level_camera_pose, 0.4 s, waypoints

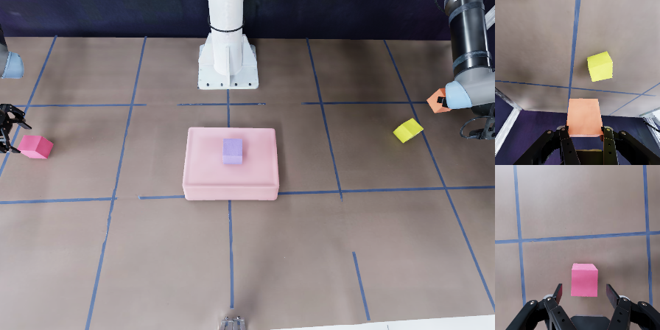R -714 727 409, -1 100 0, 1 0 100, 88. L 727 625 557, -12 67 73, -98 1 -18, 54. Camera 807, 4 91 42, 100 -5 0
R321682352499600500501500600088 L682656389488567573402501482054

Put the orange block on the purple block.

R321682352499600500501500600087 L669634377489568573401502484013
